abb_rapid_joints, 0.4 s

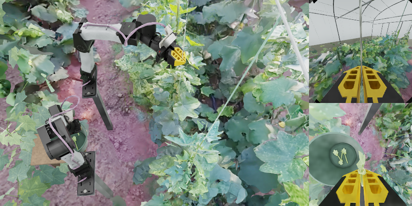R joints 114 88 32 -22 14 12, -64 -18 722, 14 28 -95, 97 16 19, 4. L joints -21 101 114 -14 23 0, 462 9 1225, 71 -70 -2, -70 -71 1, 3. Camera 324 -575 2046, 2 45 -89, 100 -8 -2
T_ROB_R: MoveAbsJ [114.1,88.1,32.2,-22.0,14.0,11.6], vmax, fine, tool0;
T_ROB_R: g_MoveTo 3.8;
T_ROB_L: MoveAbsJ [-21.4,100.8,113.8,-13.9,23.5,-0.2], vmax, fine, tool0;
T_ROB_L: g_MoveTo 2.7;

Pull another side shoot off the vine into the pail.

T_ROB_R: MoveAbsJ [122.6,99.4,35.8,-18.4,4.7,22.2], vmax, fine, tool0;
T_ROB_R: g_MoveTo 0.0;
T_ROB_L: g_MoveTo 0.0;
